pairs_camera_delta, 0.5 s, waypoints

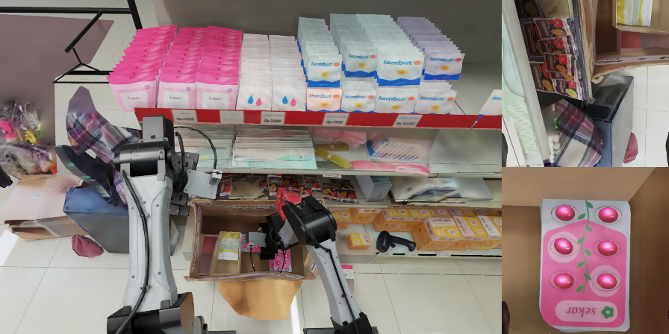R 41 322 1094, -43 30 85, -1 -94 33, 98. L -160 51 643, 6 25 96, -11 96 -25, 98. Camera 1268, 2 -63 -77

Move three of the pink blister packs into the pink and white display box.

R: position x=+1 y=+5 z=+15 rotation rx=-1.4 ry=-0.8 rz=+0.7 grip=+1 | L: position x=+0 y=+0 z=+0 rotation rx=+0.1 ry=+0.0 rz=+0.1 grip=+1
